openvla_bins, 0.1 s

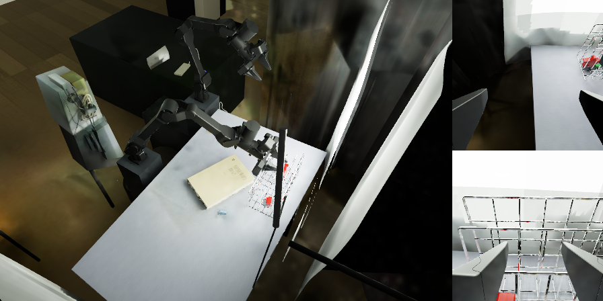R 220 58 1135, 84 52 -12, -49 66 -57, 48. L 164 -336 1257, 66 72 21, -53 65 -54, 86. Camera 1033, 0 -65 -76

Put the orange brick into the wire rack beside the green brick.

128 128 128 128 128 128 146 128 128 128 128 128 128 255
